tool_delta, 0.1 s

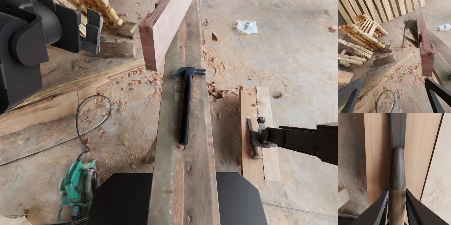R 428 736 246, 2 99 14, 100 -1 -10, 26. L -189 158 315, 3 32 95, 94 30 -14, 99. Base. Camera 442, 0 87 50, 100 0 0

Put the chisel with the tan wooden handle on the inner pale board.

R500500501500500500539 L500500500500500500500 B500500500
